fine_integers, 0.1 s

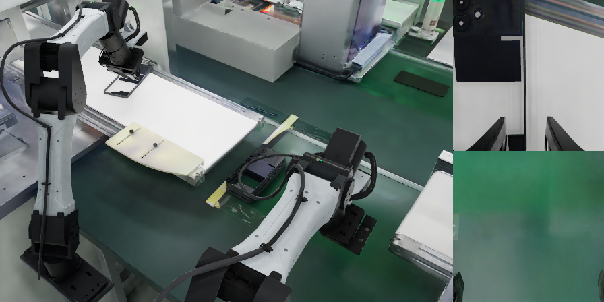R 305 -205 173, 45 1 -89, 1 -100 0, 97. L 456 470 159, 40 14 -90, 31 -95 -1, 29. Camera -214 -358 822, 59 44 -67, 60 -80 0
30458,-20531,17298,-30500,-97,-7297,9742,45568,47050,15854,-29553,-4637,-6601,2894

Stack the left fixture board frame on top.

30446,-20518,17296,-30504,-105,-7286,9776,45951,47520,16497,-29567,-4519,-6912,3016
